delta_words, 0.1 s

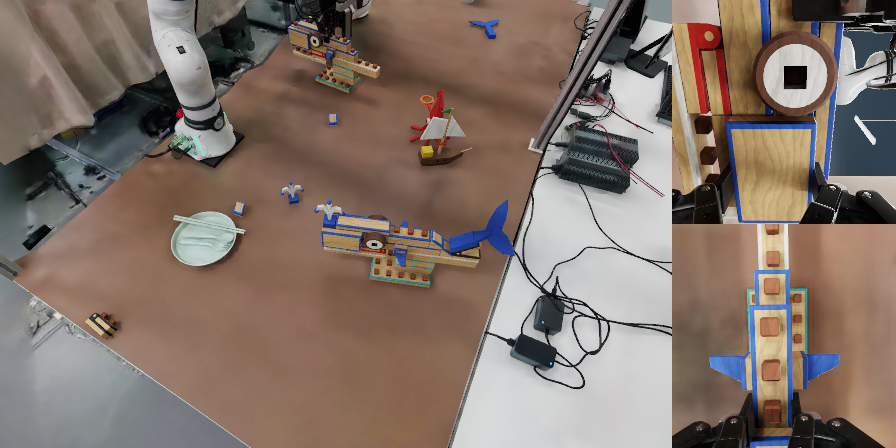R -32 729 1356, 1 100 -1, -52 0 -85, 32. L -124 757 1445, -69 0 -72, 0 -100 0, 64. Camera 901, -1 82 57, 100 1 0

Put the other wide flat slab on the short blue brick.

R left 4 down 16 near 3 tipnear 1 tipleft 1 close 32 L left 9 near 14 tipaway 0 close 40
